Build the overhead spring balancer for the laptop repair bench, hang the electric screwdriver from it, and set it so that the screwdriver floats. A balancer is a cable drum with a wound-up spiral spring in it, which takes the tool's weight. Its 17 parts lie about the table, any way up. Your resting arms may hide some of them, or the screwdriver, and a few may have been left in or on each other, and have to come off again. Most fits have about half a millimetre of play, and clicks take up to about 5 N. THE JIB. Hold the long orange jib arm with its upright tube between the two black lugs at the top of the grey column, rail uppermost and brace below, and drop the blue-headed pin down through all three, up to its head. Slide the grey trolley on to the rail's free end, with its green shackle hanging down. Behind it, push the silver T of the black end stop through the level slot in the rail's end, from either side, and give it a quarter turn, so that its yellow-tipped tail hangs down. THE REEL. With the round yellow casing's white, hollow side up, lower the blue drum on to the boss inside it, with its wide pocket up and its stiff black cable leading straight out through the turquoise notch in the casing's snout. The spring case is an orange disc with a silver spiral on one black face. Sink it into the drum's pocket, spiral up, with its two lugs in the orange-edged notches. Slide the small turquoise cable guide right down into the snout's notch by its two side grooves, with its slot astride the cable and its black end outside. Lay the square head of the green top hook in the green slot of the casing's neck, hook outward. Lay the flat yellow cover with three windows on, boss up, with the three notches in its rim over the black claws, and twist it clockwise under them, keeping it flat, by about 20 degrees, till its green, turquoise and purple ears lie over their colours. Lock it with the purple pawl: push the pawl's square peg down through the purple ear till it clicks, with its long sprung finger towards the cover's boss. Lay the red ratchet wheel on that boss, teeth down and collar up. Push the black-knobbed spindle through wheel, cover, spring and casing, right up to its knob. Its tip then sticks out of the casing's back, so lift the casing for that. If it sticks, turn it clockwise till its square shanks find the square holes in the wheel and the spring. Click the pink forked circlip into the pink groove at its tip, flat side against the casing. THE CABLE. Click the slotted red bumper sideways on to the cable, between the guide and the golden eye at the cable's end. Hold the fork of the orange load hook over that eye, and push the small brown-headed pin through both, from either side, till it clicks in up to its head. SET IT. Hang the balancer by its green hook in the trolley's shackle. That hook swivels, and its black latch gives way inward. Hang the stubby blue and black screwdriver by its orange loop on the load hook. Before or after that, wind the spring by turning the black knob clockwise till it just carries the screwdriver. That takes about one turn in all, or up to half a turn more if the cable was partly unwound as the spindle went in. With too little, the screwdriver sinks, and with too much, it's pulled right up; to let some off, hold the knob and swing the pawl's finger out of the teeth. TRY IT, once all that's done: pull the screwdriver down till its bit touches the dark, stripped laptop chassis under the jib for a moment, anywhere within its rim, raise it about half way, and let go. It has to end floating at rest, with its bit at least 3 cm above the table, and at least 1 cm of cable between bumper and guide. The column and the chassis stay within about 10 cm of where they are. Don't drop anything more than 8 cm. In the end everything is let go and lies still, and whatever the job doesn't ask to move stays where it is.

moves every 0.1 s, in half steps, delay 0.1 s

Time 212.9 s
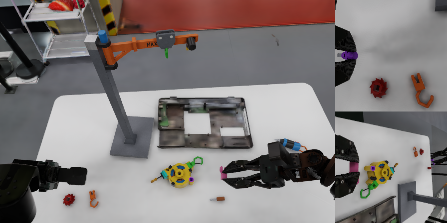C555 R535684314419557511514500599019e624605240 L394696318479594528496528404014e372601234

L556492497519486473490
L556490499519484473490
L558490497517484471490
L560490499517484469490
L558490501515484469490
